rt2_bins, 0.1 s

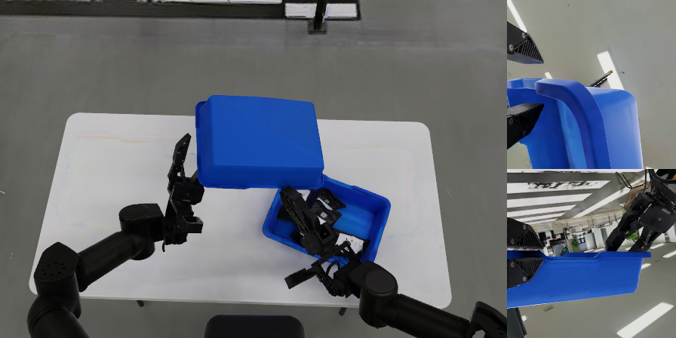R 467 -80 275, 81 57 14, 1 -26 97, 10. L 575 138 340, 74 -26 62, 8 -88 -47, 49. Camera 44 -16 1341, 41 2 -91, 3 -100 0

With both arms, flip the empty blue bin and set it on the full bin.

0 128 128 128 128 128 128 255 124 135 119 127 137 130 132
